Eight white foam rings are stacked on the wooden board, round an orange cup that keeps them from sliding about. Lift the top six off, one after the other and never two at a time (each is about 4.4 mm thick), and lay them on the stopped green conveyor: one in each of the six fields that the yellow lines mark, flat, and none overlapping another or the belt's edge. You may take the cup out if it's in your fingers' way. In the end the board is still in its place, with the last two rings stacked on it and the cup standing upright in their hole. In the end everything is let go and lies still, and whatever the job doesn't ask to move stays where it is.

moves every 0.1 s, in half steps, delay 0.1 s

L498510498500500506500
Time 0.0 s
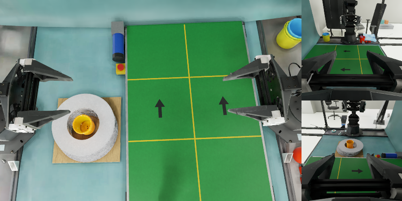C574 R539623290401512493493498600067 L455616287600504502502498400066

L496520496499502514500
L492538492501504524494
L491544488503506532494
L489550483502508536491
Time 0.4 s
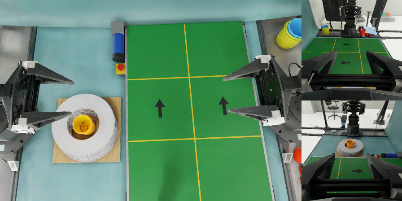C574 R539623290401512493493498600067 L454624286598519502502498400061

L489550481502508538494
L489548481504510538492
L489550481504514538495
L489552479504518534492
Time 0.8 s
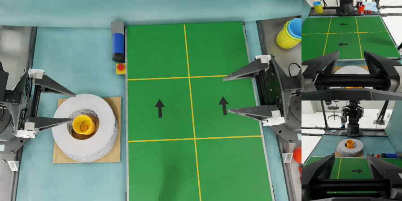C574 R539623290401512493493498600067 L451636283590543497496501400051

L489554481502520534494
L491552486503524530492
L491550486503526526495
L493548486501526524493
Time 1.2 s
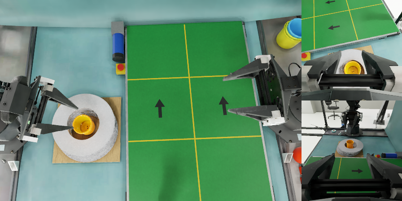C574 R539623290401512493493498600067 L448648280578561486479505402042

L493550484501528524495
L491550484503528524493
L493544486503526520495
L497532488501520514500
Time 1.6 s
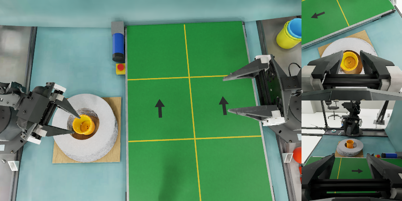C574 R539623290401512493493498600067 L445659278563574476461503408034

L500522492502516510495
L502516494502514508500
L502512496502512508500
L504508496502508506500
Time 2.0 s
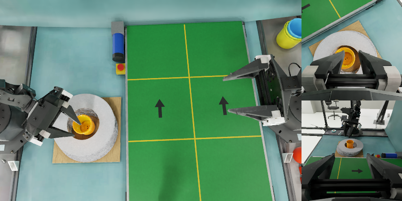C574 R539623290401512493493498600067 L444664276555579471452501412029

L506506496502508504500
L506500496502506500500
L506500496502508500500
L506502496502508502500
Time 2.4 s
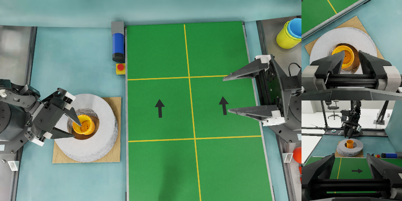C574 R539623290401512493493498600067 L444667276551581471450501414029

L504506494502510504500
L506498496500506500500
L506494494
L508490496
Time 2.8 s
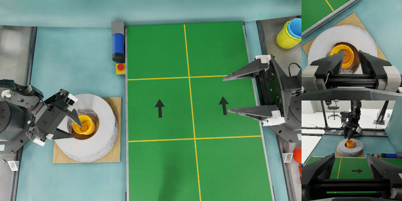C574 R539623290401512493493498600067 L443669276548582470447500415029

L508490496
L506490496
L506490496
L506492496
L504494498
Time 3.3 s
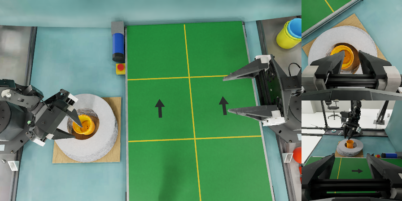C574 R539623290401512493493498600067 L444668276549582469447500415029

L504494498
L502496500
hold
hold
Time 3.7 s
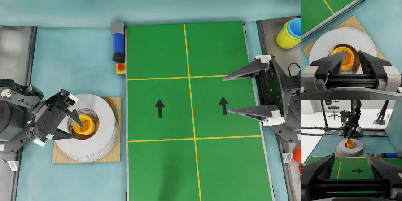C574 R539623290401512493493498600067 L444667275549581469446500416029

hold
L498514502
L496526502
L494534502
L488536501
L486532501
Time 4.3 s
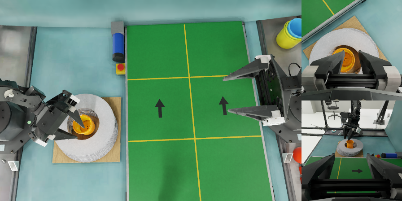C574 R539623290401512493493498600067 L445670275550581469445502416029

L486530501
L486530501500498506500
L488530501500498506500
L486530501
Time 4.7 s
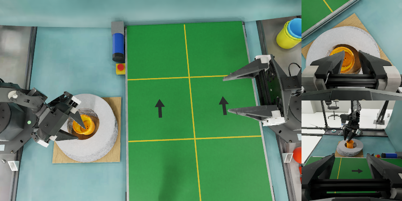C574 R539623290401512493493498600067 L445673276550581469445502416029

L486524501
L488518501
L488514499
L486514501
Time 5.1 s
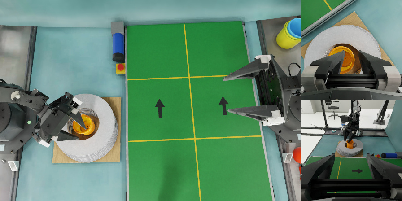C574 R539623290401512493493498600067 L445674276550581469445502416029

L486514501
L486514501
L492510502
L494506500
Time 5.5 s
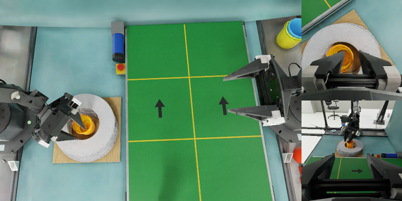C574 R539623290401512493493498600067 L444676276549582469446501416029

L496502500
hold
hold
hold
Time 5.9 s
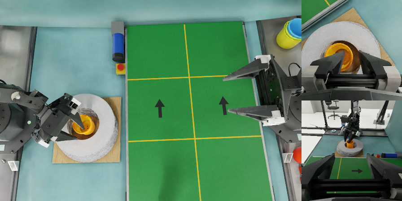C574 R539623290401512493493498600067 L443676276548582469445501416029

hold
L500500500500500500470
L500500500500500500470
L502500500500500498484
L500500500500500500495
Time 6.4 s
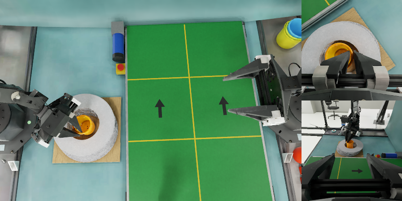C574 R539623290401512493493498600067 L443676276549582469446501416006

L500500500500500500495
L500500500500500500495
L500476500
L500454500
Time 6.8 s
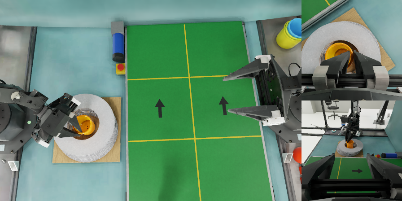C574 R539623290401512493493498600067 L442676276548582469446500416006

L504432510500498498495
L507420520502494496495
L502440542502484496495
L498462556504478496495
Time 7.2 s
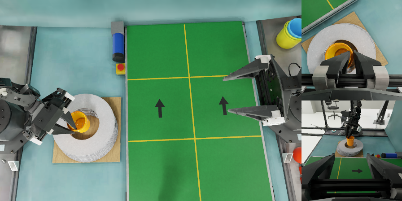C574 R539623290401512493493498600067 L441666278549582471450499413006

L495480566502472496495
L495488566502472498495
L493492564500470498495
L489496560500472498495
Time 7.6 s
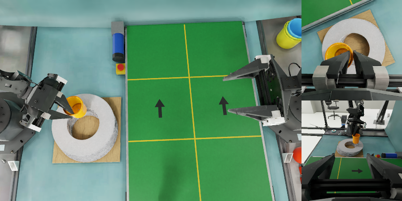C574 R539623290401512493493498600067 L440663289554582481466500406006

L487498559500472500495
L487498557500472500495
L489498558500472500495
L487498559500470500495
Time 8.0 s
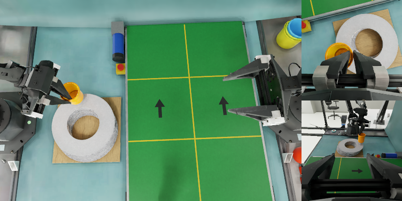C574 R539623290401512493493498600067 L437663300557582491484500401006

L487498559500470500495
L487498559500472500495
L489498562500470500495
L489496566500470498495
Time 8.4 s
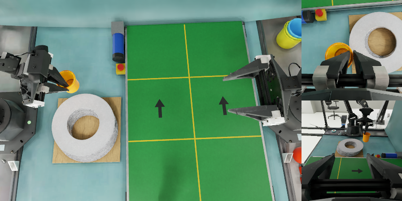C574 R539623290401512493493498600067 L434664310557582500501500400005

L491496568502470498495
L493496574502470498495
L497512560502476498495
L500524548502482498495
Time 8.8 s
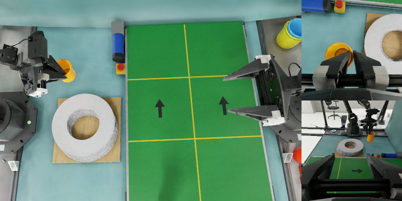C574 R539623290401512493493498600067 L431666320556582510518500402005

L503520528502490498495
L501526514
L500530506
L500532502
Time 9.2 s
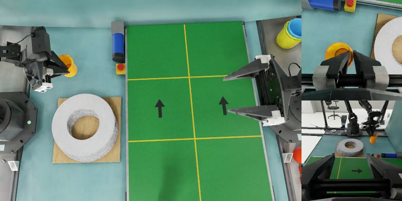C574 R539623290401512493493498600067 L431670323556582513522501402005

L500526502
L500522502
L500520502
L500520502
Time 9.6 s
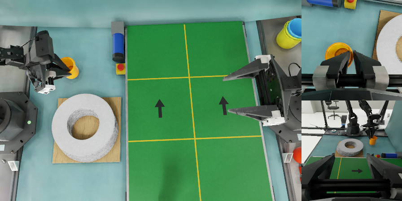C574 R539623290401512493493498600067 L431674324556582514522501402005

L502518500
L500518500
L500514500
L500508498
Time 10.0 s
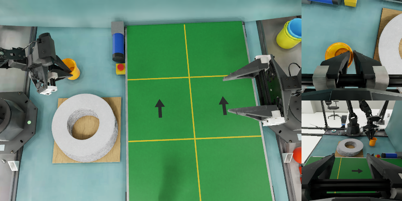C574 R539623290401512493493498600067 L431677324556582514523501403005

L500504498
hold
hold
L500502500500500500519
L500502498500500500519
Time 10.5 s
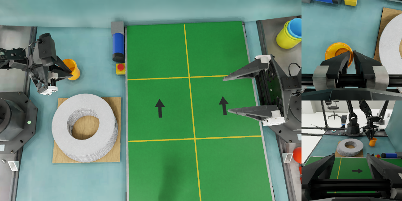C574 R539623290401512493493498600067 L431677324556582514523501403009

L500502500500502500514
L502500500
hold
hold
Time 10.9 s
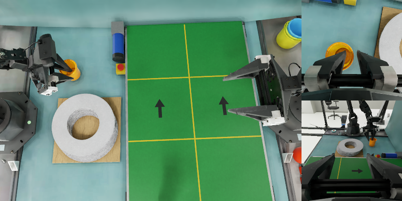C574 R539623290401512493493498600067 L431677324556582514522501403023

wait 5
L500476500
L500454500
L503450476502512496500
L504460450504526492500
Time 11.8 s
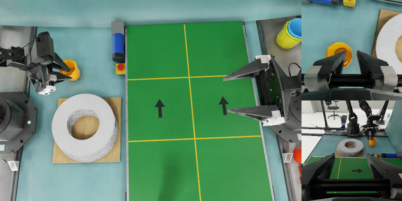C574 R539623290401512493493498600067 L431672322556582512521499402023

L507476428504536490500
L506492412502542490500
L503500436500528494500
L503502436498528494500
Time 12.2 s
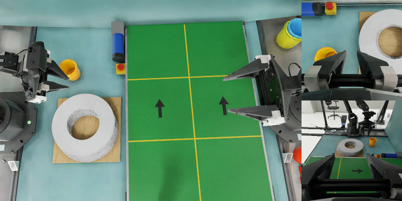C574 R539623290401512493493498600067 L432669311562578502501501400023

L501502430498534492500
L504502416496542492500
L502504414494544492500
L502504414494544492500
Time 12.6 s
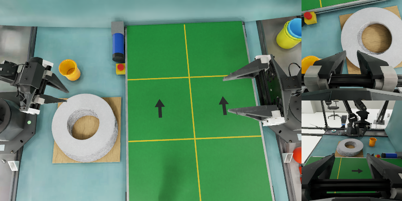C574 R539623290401512493493498600067 L433669299564576487478502402023

L502502416494544492500
L502504412494544492500
L502506410494544494500
L499508436494530496500
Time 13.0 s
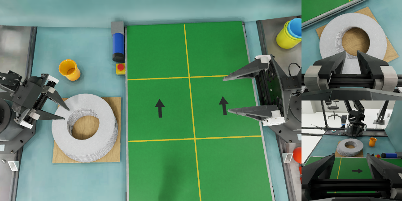C574 R539623290401512493493498600067 L434669285562572469453502412023

L498516446494516498500
L498522452496506500500
L496522446498510500500
L496520452496508502500
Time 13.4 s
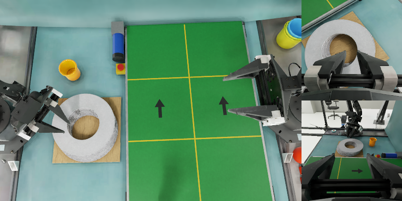C574 R539623290401512493493498600067 L434671276560571463445503416023

L496518466496504502500
L495514476
L497514480
L495516482
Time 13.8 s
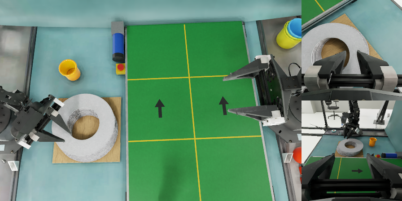C574 R539623290401512493493498600067 L435673272560570461444502417023

L495516480
L495514480
L493514480
L493514482
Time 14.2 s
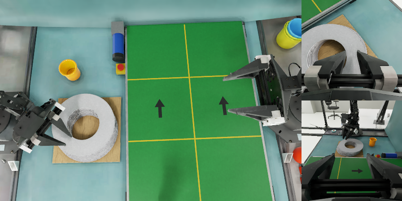C574 R539623290401512493493498600067 L435674269560570461444501417023

L492512490
L492510494
L492508496
L492506496
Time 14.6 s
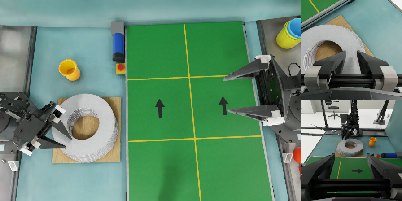C574 R539623290401512493493498600067 L435675268560570461445501417023

L492506496
L492506496
L492506496
L496504498
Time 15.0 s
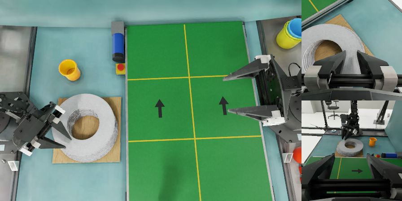C574 R539623290401512493493498600067 L434676268559570461444501417023

hold
hold
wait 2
L498504500
L498506500
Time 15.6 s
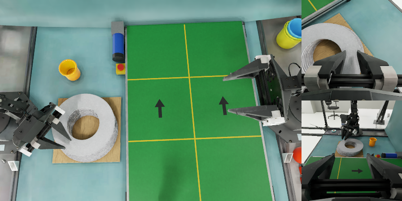C574 R539623290401512493493498600067 L434676268559570460444501417023

L498506500
L498508502
L500508502
L500506502
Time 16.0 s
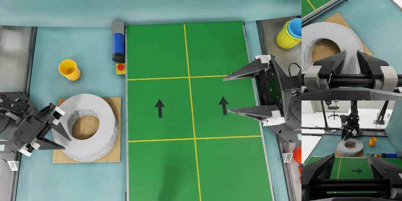C574 R539623290401512493493498600067 L434677267559570460443501418023

L500508502
L500508502
L500508502
L500506502
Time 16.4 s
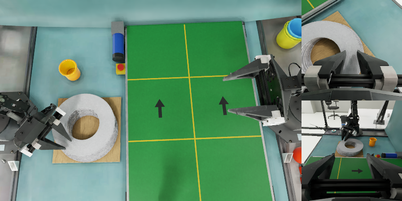C574 R539623290401512493493498600067 L434679267559570460443501418023

L500506502
L500508502
L500508502
L500508502
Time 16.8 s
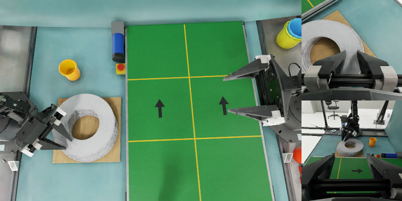C574 R539623290401512493493498600067 L434680267559571460443501418023

L500508502
L500508500
L498506500
L500500500
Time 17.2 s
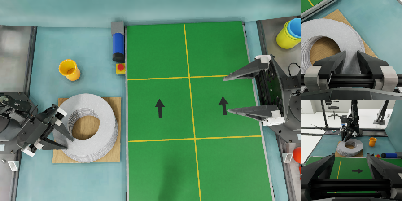C574 R539623290401512493493498600067 L434681268559570460444501417023

L500500500
L502498500
hold
hold
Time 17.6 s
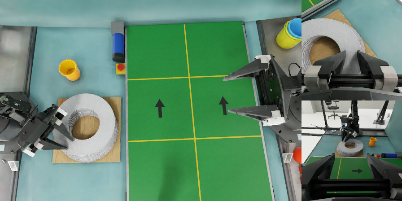C574 R539623290401512493493498600067 L434681268559570461444500417023

L502492500
L502486500
L502486500502502498505
L506486500502502496505
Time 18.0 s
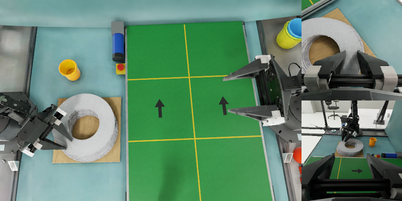C574 R539623290401512493493498600067 L433680268558571461444499417025

L508488502502502496520
L510490500500500496517
L512492503500500496525
L512492501500500496517
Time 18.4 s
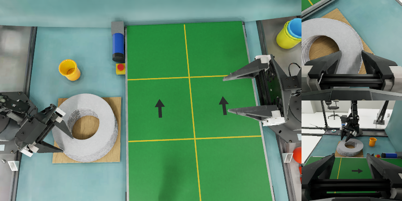C574 R539623290401512493493498600067 L433680268558571461444500417050

L510498502500500496509
L508504502
L504510500
L502512500
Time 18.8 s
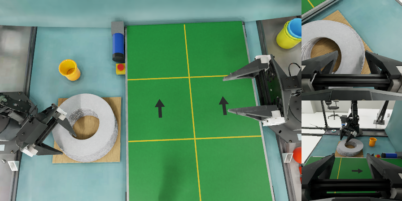C574 R539623290401512493493498600067 L435680268559570461443502418059

L498508500
L496506500
L494504498
L494504500
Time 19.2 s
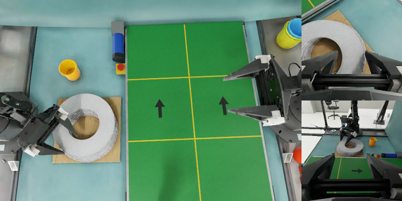C574 R539623290401512493493498600067 L435681268559570461444502418059

L494504500
L494504500
L494504500
L496502500
hold
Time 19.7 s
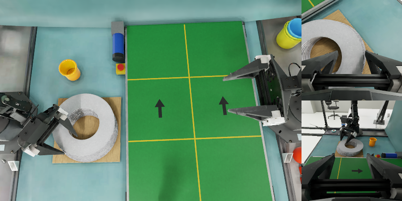C574 R539623290401512493493498600067 L435681268559570461444501417059

hold
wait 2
L500502500
L498502500
L498502500500500500494
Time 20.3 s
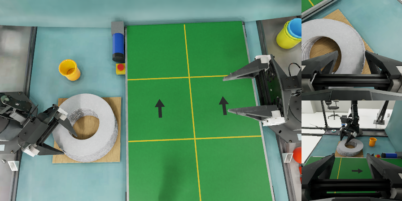C574 R539623290401512493493498600067 L434681268559570461444501417059

L498502500500500500494
hold
hold
hold
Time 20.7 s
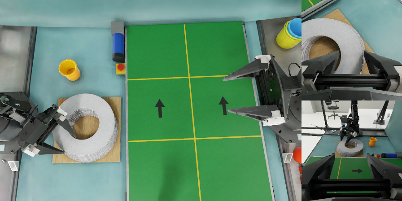C574 R539623290401512493493498600067 L434681268559570461444501417054

hold
L500502500500500500485
L500500500500500500485
L500500500500500500491
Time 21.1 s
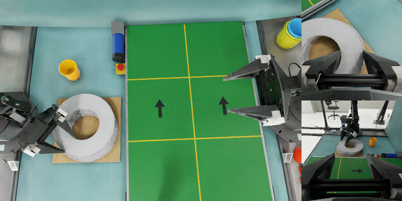C574 R539623290401512493493498600067 L434681268559570461444501417048

L500500500500500500492
L500500500500500500492
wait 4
L500478500
L502454500
L531452517502492498490
